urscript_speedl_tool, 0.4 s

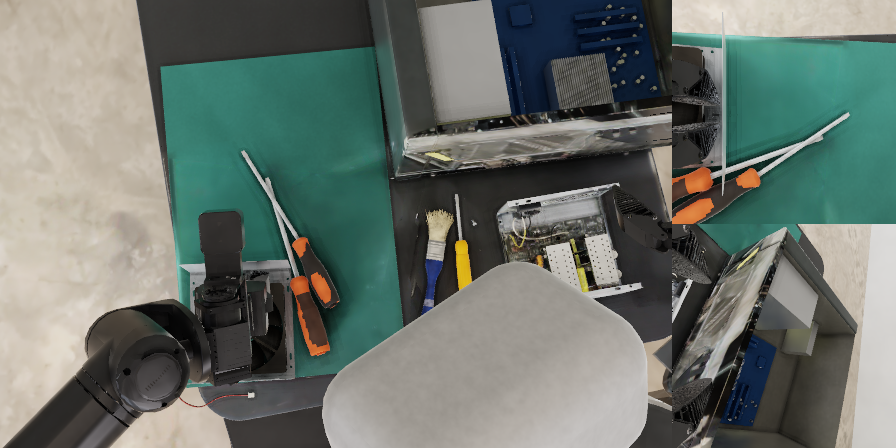R 342 905 229, -45 60 66, 83 2 55, 92. L -123 1119 122, -1 93 37, 100 0 4, 15. Camera 1157, 0 99 17, 100 0 0

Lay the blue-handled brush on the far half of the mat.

speedl(in_tool([0.000, 0.000, 0.000, 0.00, 0.00, 0.00]), a=5) # right
rq_move(0) # right
speedl(in_tool([0.008, 0.001, -0.057, 0.00, 0.00, 0.00]), a=5) # left
rq_move(212) # left
